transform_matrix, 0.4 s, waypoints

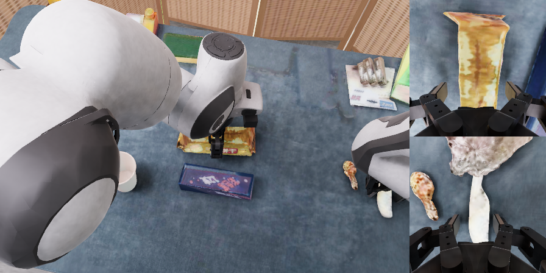R 434 -391 20, -2 2 -100, -2 -100 -2, 50. L 502 8 22, -1 2 -100, -98 -21 1, 85. Camera 99 -42 823, 45 8 -89, 18 -98 0
right matrix: 1.000 -0.017 -0.022 0.434 -0.017 -1.000 0.020 -0.391 -0.022 -0.020 -1.000 0.020; gripper: 0.050
left matrix: 0.208 -0.978 -0.011 0.502 -0.978 -0.208 0.021 0.008 -0.023 0.006 -1.000 0.022; gripper: 0.085

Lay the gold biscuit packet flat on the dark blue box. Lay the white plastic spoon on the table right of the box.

right matrix: 1.000 -0.017 -0.002 0.437 -0.017 -1.000 0.002 -0.394 -0.002 -0.002 -1.000 0.020
left matrix: 0.201 -0.980 0.004 0.504 -0.980 -0.201 0.002 0.004 -0.001 -0.004 -1.000 0.012
